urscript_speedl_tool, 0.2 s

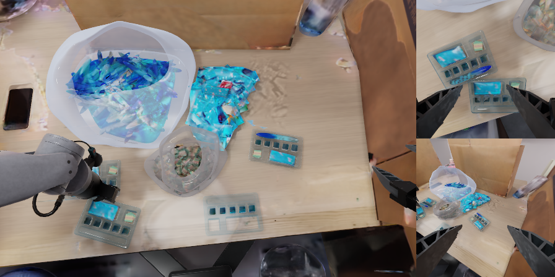R 345 518 193, -39 59 71, 87 -2 49, 82. L -288 773 187, -2 100 3, 96 3 -29, 82. Camera 848, 0 91 41, 100 0 0

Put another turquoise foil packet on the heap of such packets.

speedl(in_tool([0.000, 0.000, 0.000, 0.00, 0.00, 0.00]), a=5) # right
rq_move(1) # right
speedl(in_tool([-0.044, 0.013, 0.052, -0.04, -0.04, -0.07]), a=5) # left
rq_move(1) # left
